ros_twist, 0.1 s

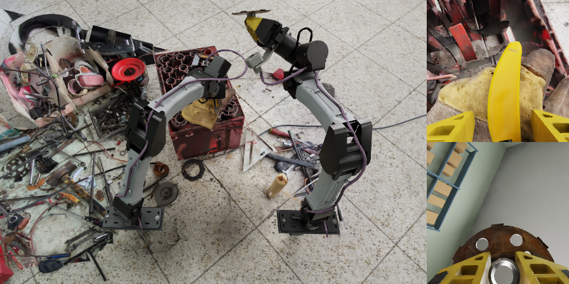R 411 -65 399, 24 86 45, -77 -11 63, 20. L 477 36 36, 57 -5 -82, -1 -100 6, 45. Camera -186 16 836, 48 1 -88, 2 -100 0

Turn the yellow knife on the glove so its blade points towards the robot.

right_twist: {linear: {x: 0.066, y: 0.088, z: -0.130}, angular: {x: 0.04, y: 1.41, z: 0.24}}
right_gripper: {position: 0.000}
left_twist: {linear: {x: -0.065, y: 0.051, z: 0.064}, angular: {x: 0.07, y: 0.08, z: -0.05}}
left_gripper: {position: 0.052}
